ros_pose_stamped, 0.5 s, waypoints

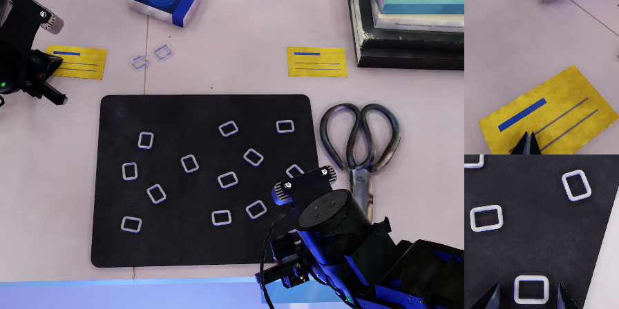R 237 -140 15, 54 19 -82, 34 -94 0, 39. L 515 193 12, 60 -49 -63, -64 -77 -1, 0. Camera 4 -7 703, 46 -7 -89, -4 -100 5
right_pose: {position: {x: 0.2375, y: -0.1402, z: 0.0153}, orientation: {x: -0.940, y: -0.167, z: -0.294, w: 0.050}}
right_gripper: {position: 0.0390}
left_pose: {position: {x: 0.5149, y: 0.1934, z: 0.0116}, orientation: {x: 0.849, y: -0.307, z: 0.405, w: 0.141}}
left_gripper: {position: 0.0000}

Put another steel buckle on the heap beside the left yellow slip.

right_gripper: {position: 0.0000}
left_pose: {position: {x: 0.5101, y: 0.1954, z: 0.0029}, orientation: {x: 0.858, y: -0.303, z: 0.391, w: 0.139}}
